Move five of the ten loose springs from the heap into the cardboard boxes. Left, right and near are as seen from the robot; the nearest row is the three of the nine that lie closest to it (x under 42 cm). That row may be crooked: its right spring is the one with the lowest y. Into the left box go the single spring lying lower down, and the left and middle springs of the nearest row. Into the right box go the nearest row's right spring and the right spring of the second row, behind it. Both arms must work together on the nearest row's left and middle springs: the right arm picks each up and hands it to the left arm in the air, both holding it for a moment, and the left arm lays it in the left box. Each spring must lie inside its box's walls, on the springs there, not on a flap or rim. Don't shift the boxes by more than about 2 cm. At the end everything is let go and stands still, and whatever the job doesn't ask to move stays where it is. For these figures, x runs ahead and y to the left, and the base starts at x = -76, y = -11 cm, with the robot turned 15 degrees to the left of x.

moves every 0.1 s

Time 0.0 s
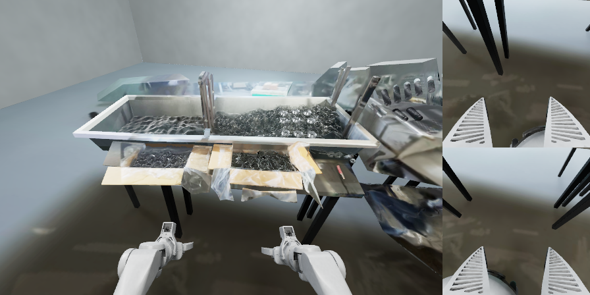C536 R563715345500588548600498502119e554607228 L451712348501585552600499500119e438607229 E500536

R499496499 L500495500 E499498
R497491498 L501490499
R491475489502497500500 L502470498503501499500
R485461482503494501500 L503452497505502499500
R482451474505490501494 L505439496508505498485
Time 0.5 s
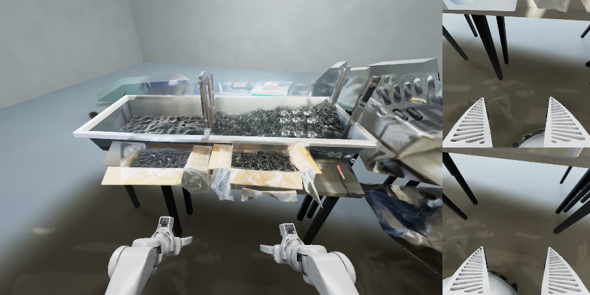C536 R559701343497585552600499508117e556605220 L452697349503582557600498498115e437606224 E500536

R481446472508487501494 L507434497510507497485
R481443473510484501489 L507432499512509497482
R480442477510482501493 L507432502513510497490
R481441486510481501489 L509434509514512497484
R485440494511480500493 L512435515515513498490
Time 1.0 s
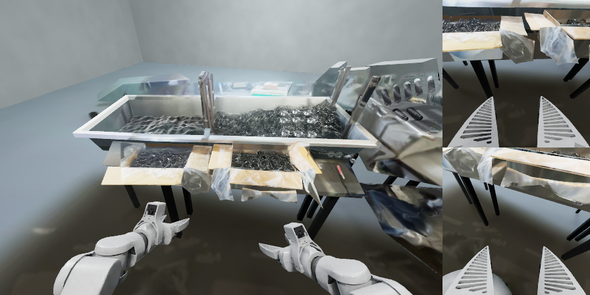C536 R549671335478575563593498535098e572598201 L456662352518567572598495480084e426600213 E500536

R487442507510480500488 L514441525514514499484
R487444515509481500492 L517446532513515499490
R492446529508483500488 L518451544511515499488
R494448539507485500493 L519457551510515499494
R501454550505488500489 L519463560508513500500
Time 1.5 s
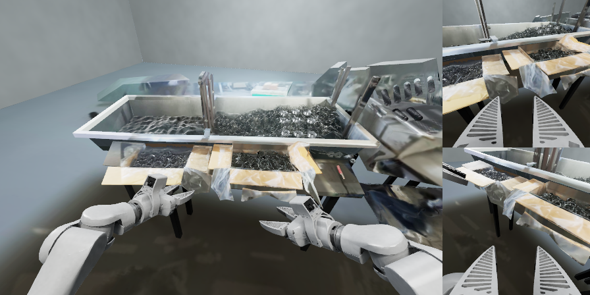C536 R544645346458566562579493561077e591597212 L465640371539552576589498455063e414598227 E500536

R504460556503490500493 L521469564505512500500
R509465563502493499488 L521472566503510500500
R510468566501494499493 L518475566502508500500
R512472568499497500500 L515479555502505500500
R515474571499499500500 L510481545502503500500
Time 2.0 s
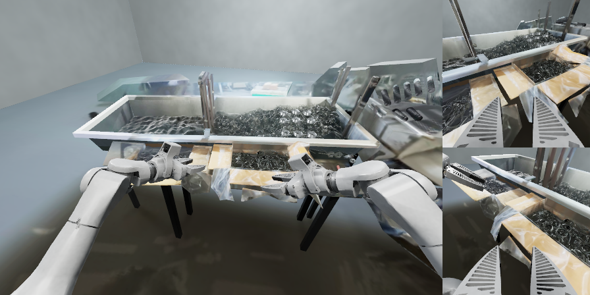C536 R547633375451566557572494569063e600597249 L475631399550550571582500443063e411595258 E500536

R516477572498501499500 L507488526
R517479572497503499500 L503492515
R518480573497505500500 L502497505
R518482573497505500500 L502498502
R515485568497504500500
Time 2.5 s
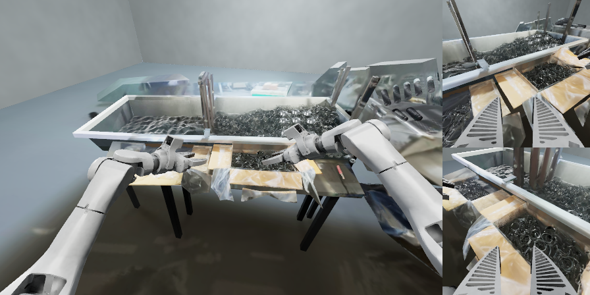C536 R554629407455572553575499566063e596586282 L476628404550549571581500442063e412593265 E500536

R514484565499503500500
R511486551500502500500
R507487539
R503491523
R500494513
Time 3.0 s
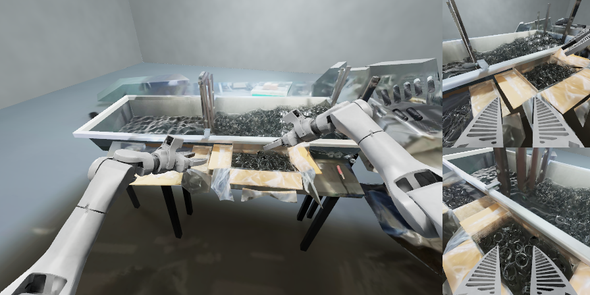C536 R558626426456572553577499564063e590575299 L476628404551549571581500442063e412593265 E500536

R499498505
R499499502
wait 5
B504498499
B509496498
B513494497
B517493496
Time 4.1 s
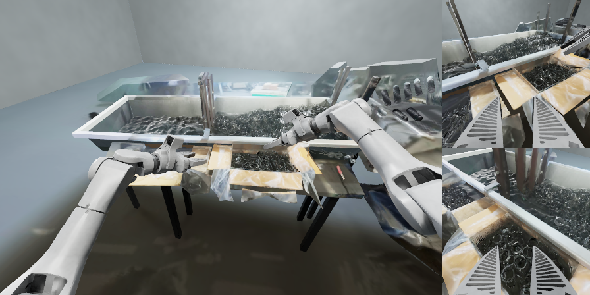C536 R562625427455572553576499565063e595574300 L481628403550549572582500443063e418592263 E500536

B520492496
B521491496
B521491496
B521491495
B521491495
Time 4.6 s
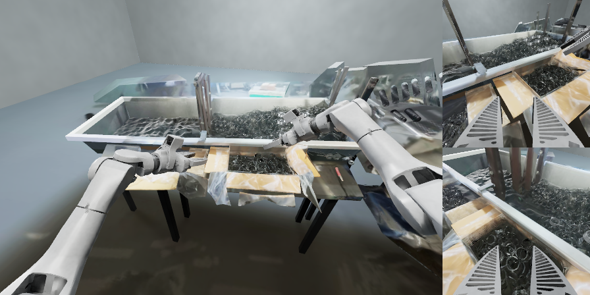C536 R561625422456572553577499564063e592574295 L479628400551549571581500442063e414593261 E500536

B521491495
B521491495
B521491496
B521491496
B520491496
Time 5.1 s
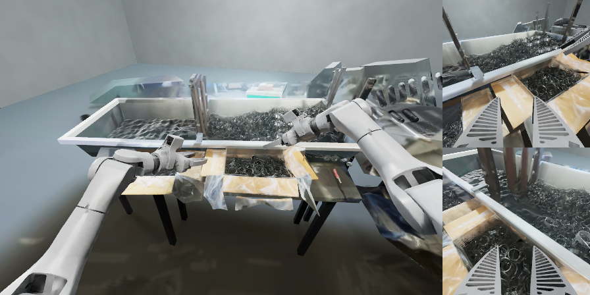C537 R561628427456572554577499564063e590577299 L478631405551549571581500441063e413595266 E500536

B520491495
B520491495
B521491495
B521491496
B521491496
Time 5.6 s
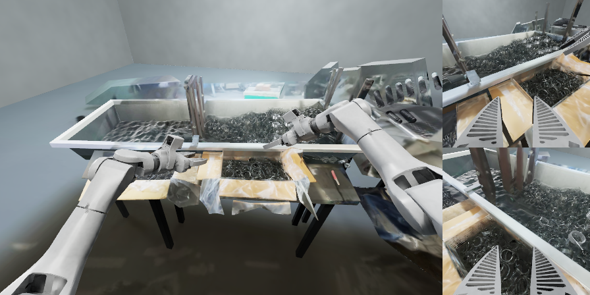C536 R559624428456572553577499564063e589573301 L477626406551549571581500442063e412591266 E500536

B521491496
B521491495
B521491495
B521491495
B521491495
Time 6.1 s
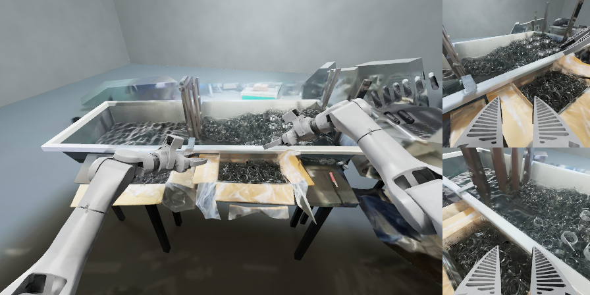C536 R560624428456572553577499564063e591573301 L478627406551549571581500442063e414591267 E500536

B521491496
B521491496
B521491496
B521491495
B520491495
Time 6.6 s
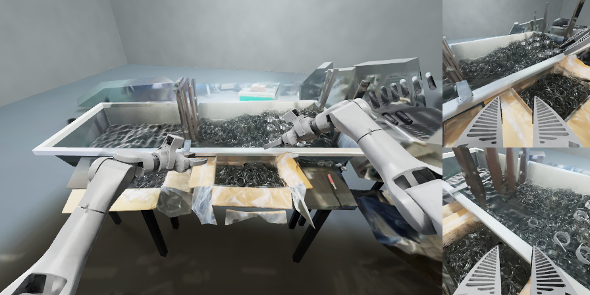C537 R557626427456572553577499564063e588575300 L475629405551549571581500442063e411594266 E500536

B520491495
B520491495
B521491496
B521491496
B521491496
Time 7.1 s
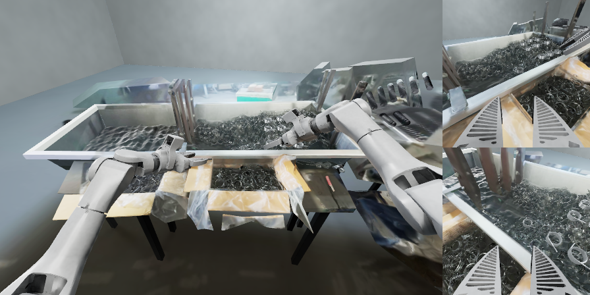C536 R557625429455572553576499565063e589574303 L476628406550549571582500443063e412592267 E500536

B521491495
B521491495
B521491495
B521491495
B521491496
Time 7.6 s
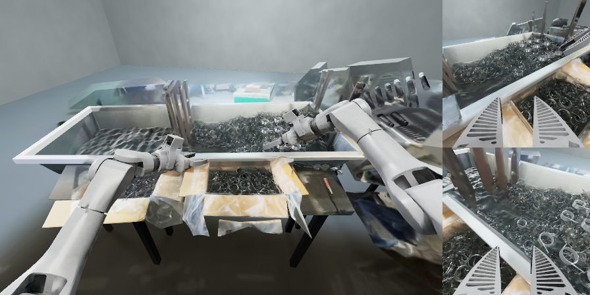C536 R560625428456572553577499564063e590574301 L478628405551549571581500442063e413593266 E500536

B521491496
B521491496
B521491495
B521491495
B521491495
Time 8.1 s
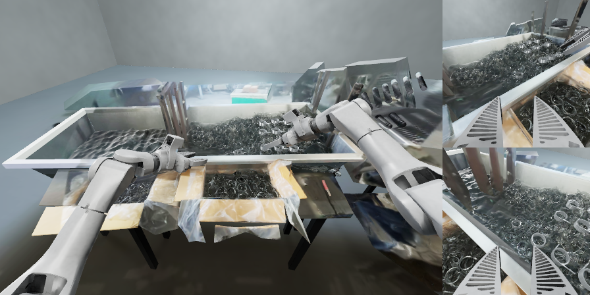C536 R560625423457572554578499563063e589574295 L478628402552549570580500440063e411593264 E500536

B521491495
B521491496
B521491496
B521491496
B520491496
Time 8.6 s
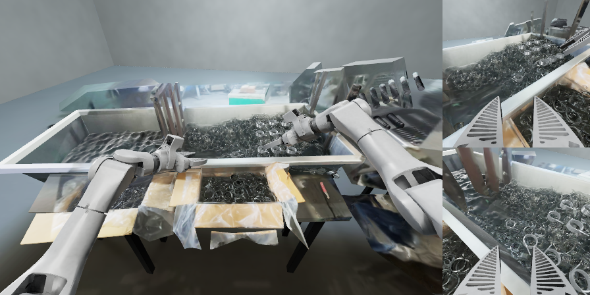C537 R559629424456572553576499565063e590578297 L477632401550549571582500442063e413597262 E500536

B520491495
B520491495
B521491495
B521491495
B521491496
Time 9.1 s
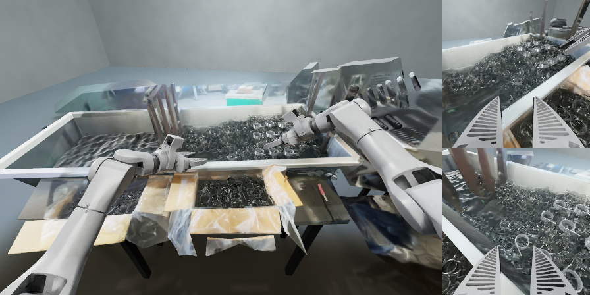C536 R556622428456572553576499565063e587571302 L474625406550549571582500442063e410590266 E500536

B521491496
B521491496
B521491495
B521491495
B521491495
